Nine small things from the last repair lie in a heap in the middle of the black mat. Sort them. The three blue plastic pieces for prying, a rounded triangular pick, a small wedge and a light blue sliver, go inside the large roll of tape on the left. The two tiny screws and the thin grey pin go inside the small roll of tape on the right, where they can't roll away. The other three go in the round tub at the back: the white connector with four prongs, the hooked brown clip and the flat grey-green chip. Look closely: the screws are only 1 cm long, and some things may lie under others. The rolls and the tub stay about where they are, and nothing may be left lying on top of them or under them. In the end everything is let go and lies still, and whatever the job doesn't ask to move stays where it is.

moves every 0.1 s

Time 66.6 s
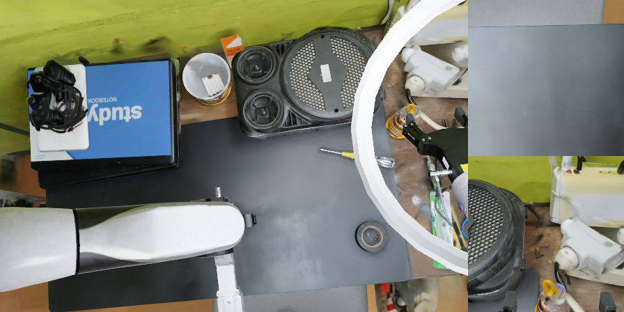C578 R559668296491560580599501511070e580658171 L471713252500600500401500487028e408601243

L500501499500500500494
L500501499500500500494
L500501499500500500494
L500500499500501500494
L500500499500501500495
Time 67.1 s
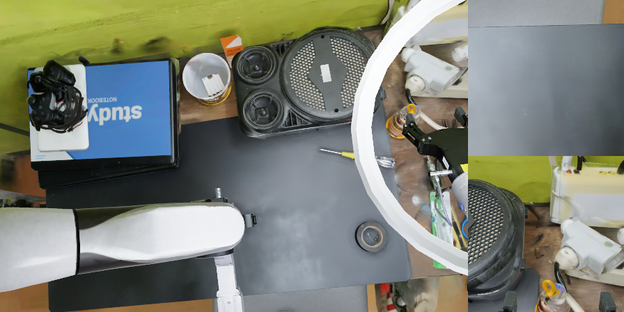C578 R559668296491560580599501511070e580658171 L471714252500600500401500488024e408601242

L500500499500500500507
L500492499
L500484500
L500481502
L501481502
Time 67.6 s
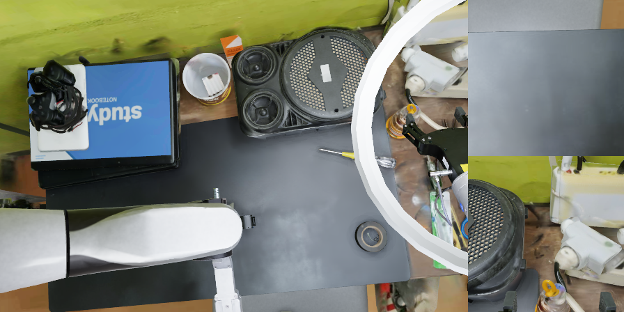C578 R559668296491560580599501511070e580658171 L471708251500600500401500487024e406598242

L501489502
L501496502
hold
hold
L495493500
L490487500
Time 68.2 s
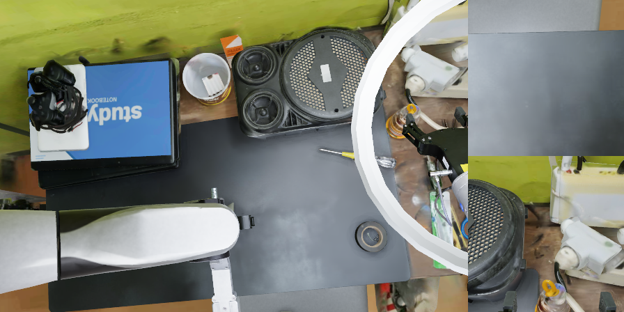C578 R559668296491560580599501511070e580658171 L470705251500600500401500488024e404596240

L472488498
L455492496500501500500
L442495494
L438496494
L436497493500500501500
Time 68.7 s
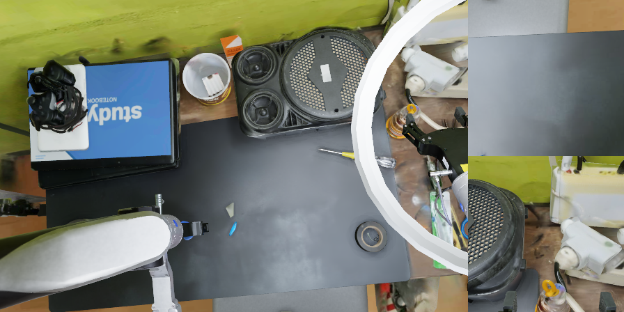C578 R559668296491560580599501511070e580658171 L445702248500600500400500490024e386589225

L436497493e457501441
L437497493e461505436
L436498491499498499500
L436498492
L434498495501499501500
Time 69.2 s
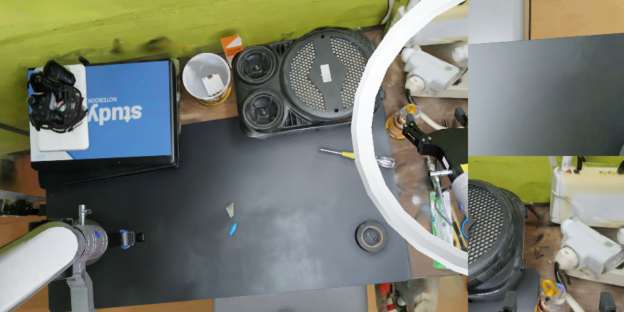C578 R559668296491560580599501511070e580658171 L413700243500600500400500493024e371589197

L435498494
L436497493
L448507495
L461516497500499500500
L480521496
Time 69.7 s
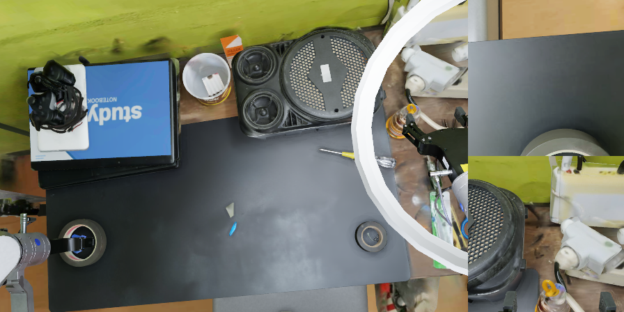C578 R559668296491560580599501511070e580658171 L389704241500600501400500493024e369590182

L491522497
L498519499
L498516498
L499509499500500500514
L499503499500500500511
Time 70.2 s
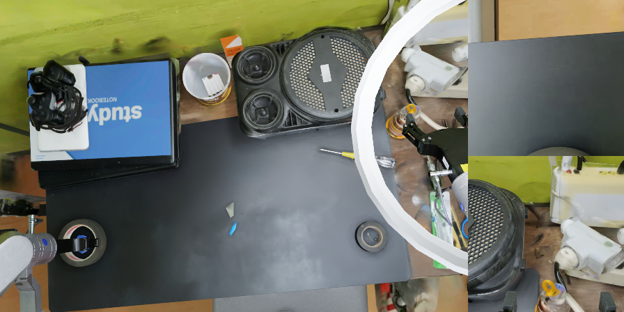C578 R559668296491560580599501511070e580658171 L388711240500600500400500493030e370590187

L499501500500500500508
hold
hold
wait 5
L500491500
L500481500
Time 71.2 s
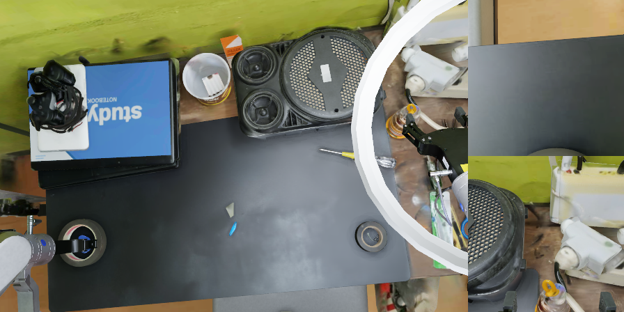C578 R559668296491560580599501511070e580658171 L387709239500600499400500493034e370590187

L511469505
L521462509
L542477519501501500495
L557496525501501500495
L566505524500504500494
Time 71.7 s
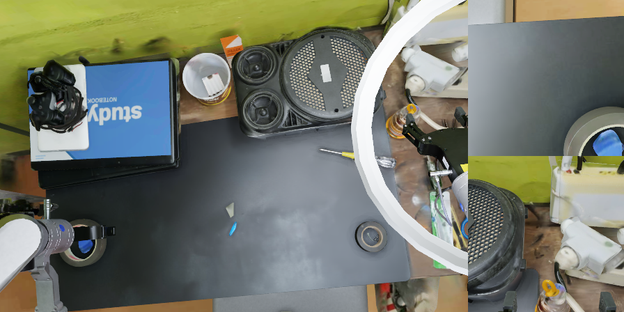C578 R559668296491560580599501511070e580658171 L405700248500600500400500491030e371589193

L564508521499504500500e516510556
L564507521500503500500e521515553
L565508521
L564508521499503500500
L564507523500503500500
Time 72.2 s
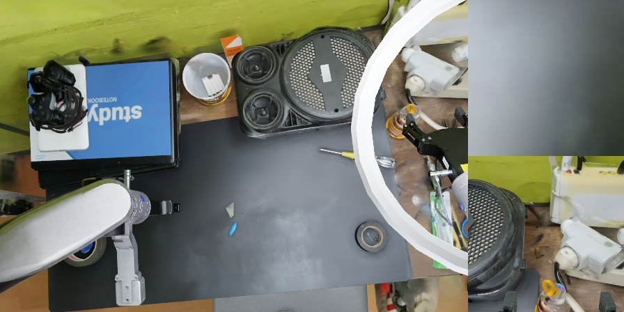C578 R559668296491560580599501511070e580658171 L437704260499600500400499494028e383595221

L565507523
L565506523500503500500e544521539
L556505520e541519530
L549506515
L533504511
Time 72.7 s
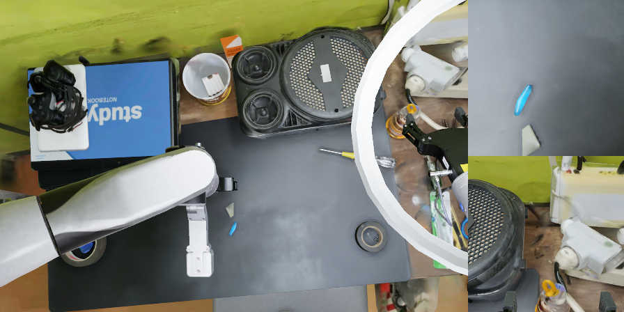C578 R559668296491560580599501511070e580658171 L462707270499600500400499497028e402602238

L523502508
L510500504
L504499501
hold
hold
L500500494
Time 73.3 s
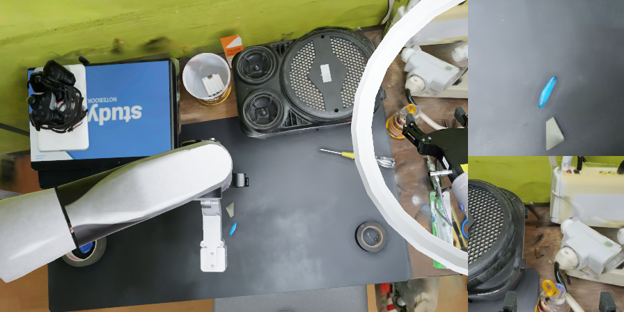C578 R559668296491560580599501511070e580658171 L468707272499600500400499497028e406604241

L500500487
L499502474500502499500
L498504465
L498512472
L499518484
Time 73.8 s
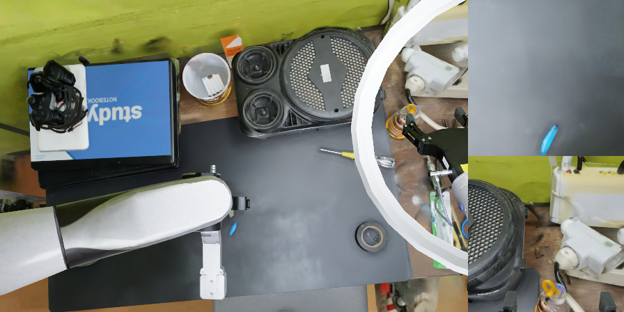C578 R559668296491560580599501511070e580658171 L468710261500600501400500498028e403605239

L499516492e505503502
L500512496e506500504
L499506501500501501495
L499503501500501500495
L500502501500500500494
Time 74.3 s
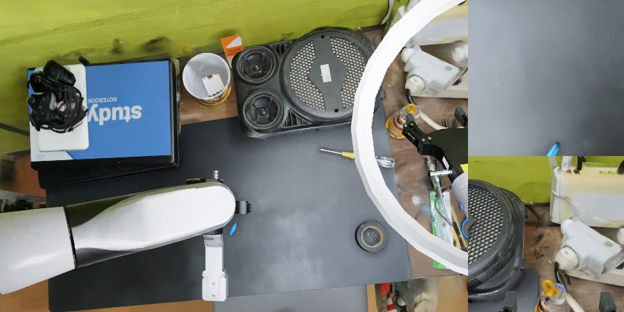C578 R559668296491560580599501511070e580658171 L468714259500600500400500499024e405606239

L499501500500500500494
L499501500500500500494
L499501499500500500494
L499501499500500500494
L499500499500500500494
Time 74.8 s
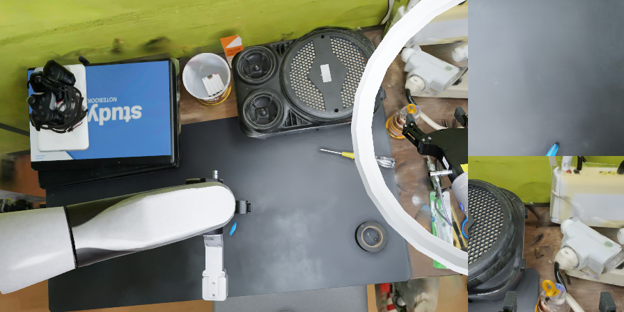C578 R559668296491560580599501511070e580658171 L468714259500600500400500499015e405606239

L499500499500500500494
L499500499500500500495
L500500500500500500495
L500500500500500500495
L500492500500500500507
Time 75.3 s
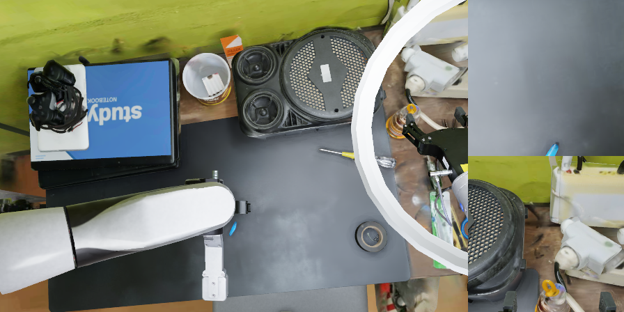C578 R559668296491560580599501511070e580658171 L468714259500600500400500499014e404606239

L499484500
L500480501
L500481501
L501489501
L501496502
